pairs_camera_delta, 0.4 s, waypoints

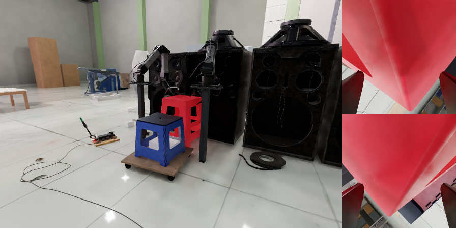R 203 -123 1503, -68 62 39, 64 76 -10, 87. L 1 -156 1639, 50 79 -37, 45 -60 -66, 86. Camera 684, 0 -97 -24

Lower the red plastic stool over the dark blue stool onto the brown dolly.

R: position x=-3 y=+0 z=-3 rotation rx=-0.7 ry=-0.1 rz=+0.3 | L: position x=+2 y=+0 z=-2 rotation rx=-0.2 ry=+0.1 rz=-0.2 grip=+1
